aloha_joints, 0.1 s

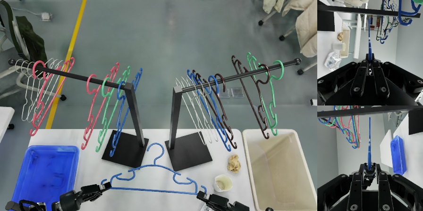R joints -10 -52 63 99 124 -40 -35, 270 -165 339, 42 91 -4, -9 0 -100, 25. L joints -3 50 -53 -91 -128 44 37, 298 178 338, 41 -91 -2, 8 1 100, 6. Camera 159 -25 1223, 48 2 -88, 2 -100 -1
[-0.058, 0.879, -0.927, -1.597, -2.229, 0.773, 0.654, 0.07, -0.174, -0.900, 1.098, 1.729, 2.167, -0.702, -0.603, 0.29]

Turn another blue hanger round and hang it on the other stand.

[-0.058, 0.879, -0.927, -1.597, -2.229, 0.773, 0.654, 0.00, -0.139, -0.881, 1.088, 1.712, 2.174, -0.713, -0.586, 0.28]
